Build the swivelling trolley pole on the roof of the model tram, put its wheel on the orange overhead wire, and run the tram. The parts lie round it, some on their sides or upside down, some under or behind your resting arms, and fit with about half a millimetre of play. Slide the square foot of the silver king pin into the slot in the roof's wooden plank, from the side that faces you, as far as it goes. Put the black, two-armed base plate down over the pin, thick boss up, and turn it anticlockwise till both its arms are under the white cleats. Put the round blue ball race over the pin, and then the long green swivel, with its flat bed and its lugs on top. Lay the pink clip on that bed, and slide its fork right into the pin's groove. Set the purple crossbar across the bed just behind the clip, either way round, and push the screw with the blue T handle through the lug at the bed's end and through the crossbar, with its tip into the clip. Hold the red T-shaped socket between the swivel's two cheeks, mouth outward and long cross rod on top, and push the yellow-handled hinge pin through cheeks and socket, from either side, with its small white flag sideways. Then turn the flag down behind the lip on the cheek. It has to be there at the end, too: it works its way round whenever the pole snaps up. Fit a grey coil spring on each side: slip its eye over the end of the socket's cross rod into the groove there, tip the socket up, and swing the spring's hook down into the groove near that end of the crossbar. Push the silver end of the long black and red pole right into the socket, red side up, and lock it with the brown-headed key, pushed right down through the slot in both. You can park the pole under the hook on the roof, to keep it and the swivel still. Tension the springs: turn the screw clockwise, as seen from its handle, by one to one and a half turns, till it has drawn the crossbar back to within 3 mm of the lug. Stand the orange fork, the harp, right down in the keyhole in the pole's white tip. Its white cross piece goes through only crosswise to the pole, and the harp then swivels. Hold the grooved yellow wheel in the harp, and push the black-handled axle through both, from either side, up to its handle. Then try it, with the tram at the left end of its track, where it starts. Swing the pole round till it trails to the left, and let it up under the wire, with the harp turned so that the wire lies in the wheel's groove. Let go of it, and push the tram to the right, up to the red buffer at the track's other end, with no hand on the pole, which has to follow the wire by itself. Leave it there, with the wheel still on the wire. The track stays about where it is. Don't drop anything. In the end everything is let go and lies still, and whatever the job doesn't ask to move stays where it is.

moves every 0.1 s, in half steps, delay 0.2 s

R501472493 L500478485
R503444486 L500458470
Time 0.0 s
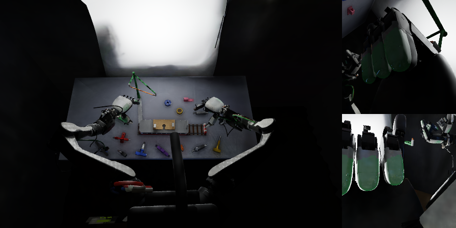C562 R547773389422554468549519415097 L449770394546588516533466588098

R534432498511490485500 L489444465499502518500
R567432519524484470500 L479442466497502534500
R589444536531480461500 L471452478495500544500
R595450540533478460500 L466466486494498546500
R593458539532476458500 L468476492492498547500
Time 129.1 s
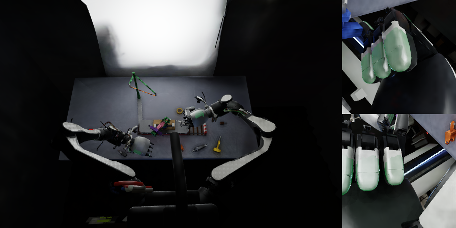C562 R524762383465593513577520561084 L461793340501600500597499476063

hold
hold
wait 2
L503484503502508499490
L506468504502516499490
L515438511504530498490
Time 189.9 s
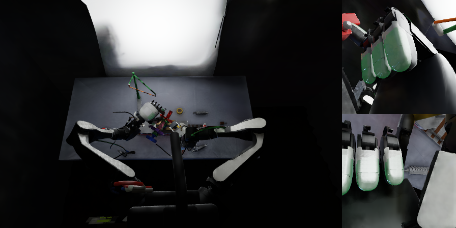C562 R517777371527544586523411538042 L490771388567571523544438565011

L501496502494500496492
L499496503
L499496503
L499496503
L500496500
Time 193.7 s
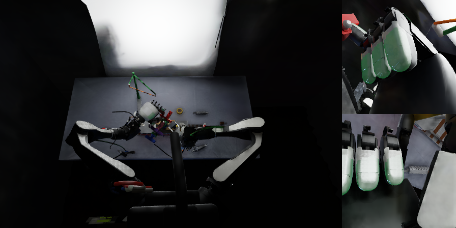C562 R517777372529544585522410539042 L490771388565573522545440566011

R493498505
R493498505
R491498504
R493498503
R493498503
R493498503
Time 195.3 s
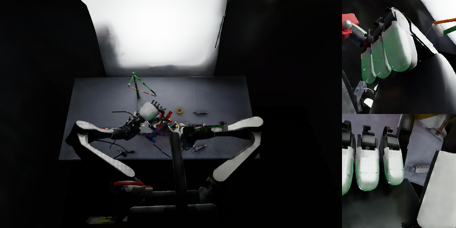C562 R516777371534547581528413539042 L490771388565573522546440566011

R491496499508496494490
R493494503483496512490
R500498500486500508490
R511502495504506494490
R513504494509504490490
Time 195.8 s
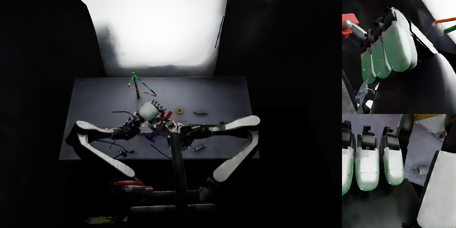C562 R512777371533548581529413539042 L490771388565573522546440566011

R508502494503500492490
R510502493
R513502494
R513502494
R514502496
R512502497
R509502496
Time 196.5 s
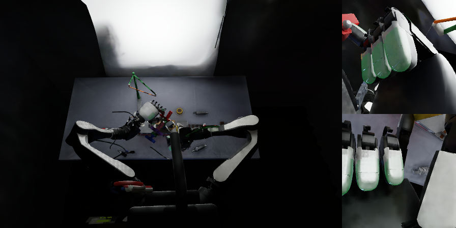C562 R512777371535545582529411536042 L490771388565573522546440566011

R507502495
R503502497
hold
hold
R502500504500496500490
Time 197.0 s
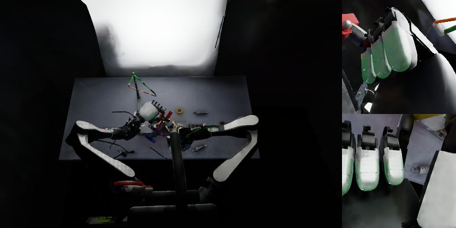C562 R513777371536544582528411536042 L490771388565573522546440566011

R504498509501494502490
R505496511494494507490
R504496509488494512490
R497498508503498501490
R492498506520502487490
R489498505520498485490
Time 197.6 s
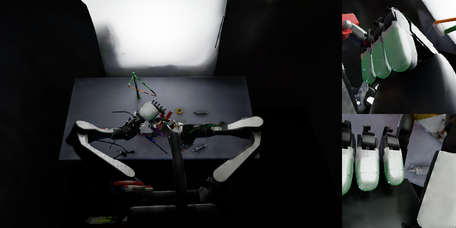C562 R514776372530548582527413541042 L490771388565573522546440566011

R483498505499494503490
R485496511481498517490
R488494512482500519490
R490496513499502507490
R484500509512500497490
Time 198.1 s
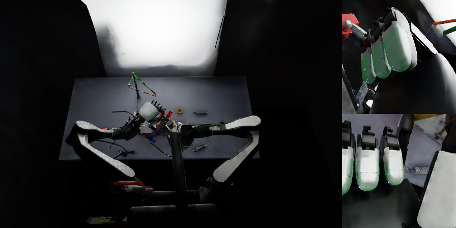C562 R513776372531548582526412541042 L490771389565573522545440566011

R485500506513498494490
R487498506508496499490
R491498504
R493498505
R493498503
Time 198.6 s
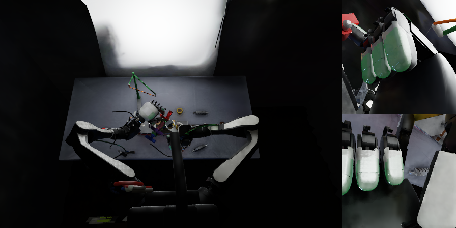C562 R512777373533545583525411538042 L490771389565573522545440566011

R491498504
R493498503
R493498503
R493498503
R494498502
R494498502
R496498502
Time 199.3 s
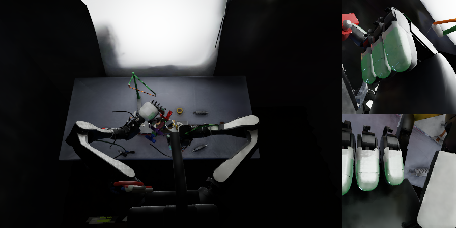C562 R512777373533545583525411538042 L490771389565573522545440566011

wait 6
R497498499512498493490 L501500502494500502493
R495498498523498483490 L503498501489500505493
R496496502507498495490 L503500501496500502493
R495494504485498511490 L501502497507500495493
R501494506472502521490 L498502496511500491493
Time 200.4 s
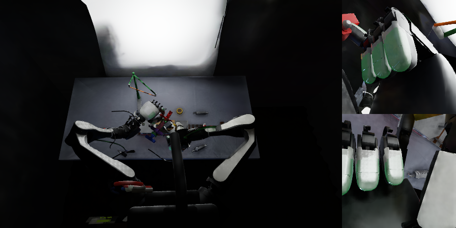C562 R512777373535537586521408532042 L490771389563575520547443568011

R501496506471504523490 L502500495513500490493
R501500502494504507490 L502498499503500497493
R499502498516502491490 L502496504493500503493
R496502495529498481490 L501496506488498507493
R497500497530496478490 L502496504489498509493
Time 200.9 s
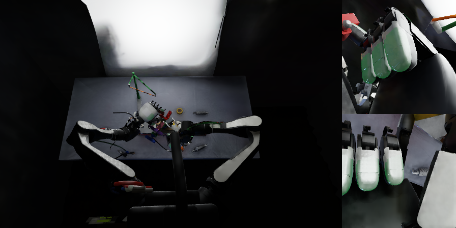C562 R511776373530552580530415544042 L490771388566571524544437564011

R497498499508496492490 L500500500497500503493
R499494503488498507490 L501502497505500496493
R502496506477502517490 L499502498509500492493
R502496506476504519490 L501500497511500491493
R503500501492504508490 L500500500503500497493
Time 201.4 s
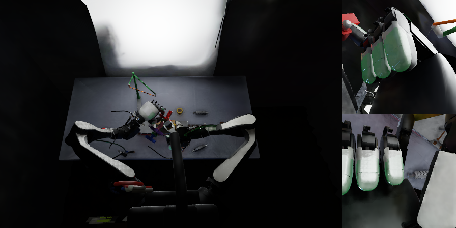C562 R511776374532542585523410536042 L490771388564574521545441567011

R499502498509504496490 L502496504494500502493
R498502496512500493490 L500496504
R497500499505498496490 L499496503
L499498503
hold
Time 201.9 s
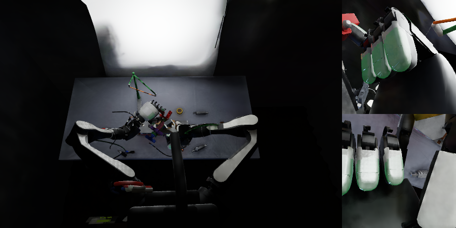C562 R511777374532545583526411538042 L490771389565573522545440566011

hold
hold
R504500498
R508502499
R510504498
R510504498
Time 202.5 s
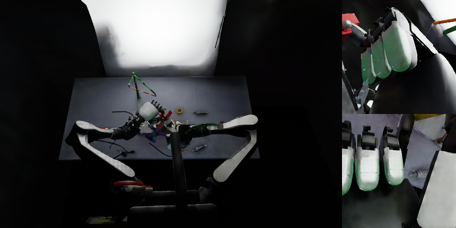C562 R511777374532545583526411538042 L490771389564573522546440566011

R511504500501502497516
R511504500499502498516
R510504498499502498514
R512504497499504498508
R518506497498506494506
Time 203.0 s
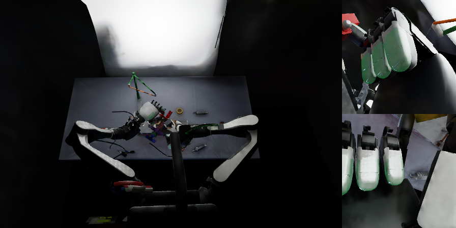C562 R510777374530544584526411537044 L490771389564573522546440566011

R515506496498504494505
R513506494
R509504496
R506502498
hold
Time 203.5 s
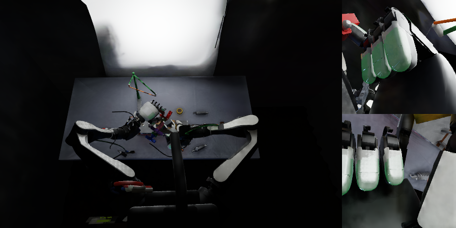C562 R510776374531544584526411537048 L490771388564573522546440566011

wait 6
R490480482503504501500
R483458466506510499500
R486454462508524499505
R494460470509536501500
R495470474505540502505
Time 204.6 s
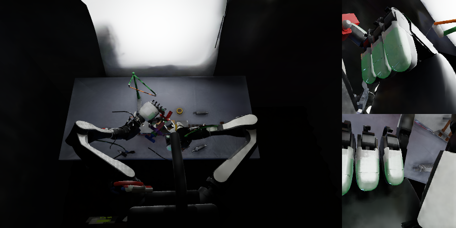C562 R512773370540543581529410533049 L490771388565573521545441567011

R496472476503542501500
R497480482498542510505
R498488490495542519500
R505492496495544524505
R508492499493544525500
